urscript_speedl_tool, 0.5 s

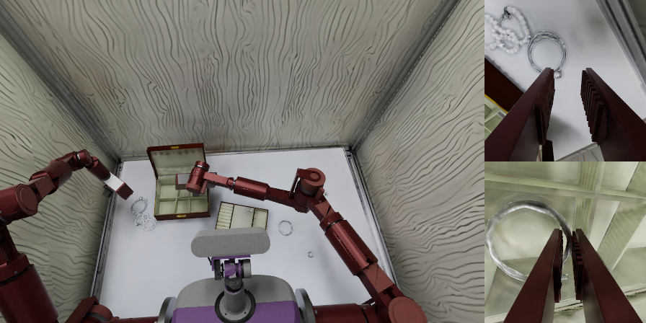R -228 1090 467, -28 95 13, -95 -26 -17, 6. L -504 1020 420, 0 100 0, -82 0 57, 20. Camera 1142, -1 87 49, 100 1 0

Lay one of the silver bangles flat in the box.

speedl(in_tool([0.005, -0.011, 0.038, 0.00, 0.00, 0.00]), a=5) # right
rq_move(255) # right
speedl(in_tool([0.000, 0.000, 0.000, 0.00, 0.00, 0.00]), a=5) # left
rq_move(202) # left
